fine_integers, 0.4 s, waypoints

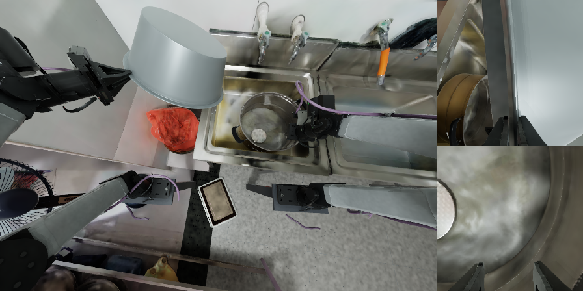R 265 -307 1, 25 -3 -97, -8 -100 1, 31. L 313 288 270, 67 -65 -35, 22 -27 94, 4. Camera 43 17 542, 27 2 -96, 5 -100 -1
26527,-30671,60,30934,-1297,3936,3083,31321,28781,27001,18291,7321,5604,447

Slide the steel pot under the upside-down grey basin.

26715,-30372,1412,31009,-1367,3979,3102,31186,27617,26467,18239,7064,5348,0
